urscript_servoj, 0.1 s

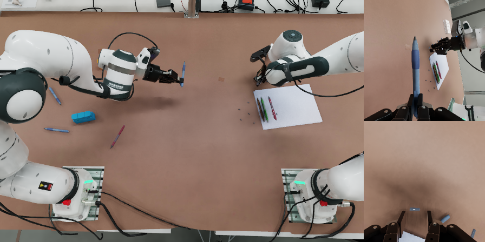R joints 3 27 13 -126 -13 152 -4, 520 -362 19, -1 0 -100, 50 -86 -1, 38. L joints -11 23 -22 -124 -94 137 63, 454 60 154, -1 -88 -47, -20 -45 87, 10. Camera -38 56 1038, 32 0 -95, 0 -100 0
servoj([0.0554, 0.4667, 0.2306, -2.2027, -0.2283, 2.6442, -0.0699]) # right
rq_move(148) # right
servoj([-0.1901, 0.4041, -0.3832, -2.1694, -1.6434, 2.3893, 1.0969]) # left
rq_move(227) # left

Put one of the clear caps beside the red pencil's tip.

servoj([0.0700, 0.4733, 0.2233, -2.1955, -0.2294, 2.6530, -0.0418]) # right
rq_move(147) # right
servoj([-0.1844, 0.4048, -0.3872, -2.1737, -1.6476, 2.3818, 1.1082]) # left
rq_move(255) # left
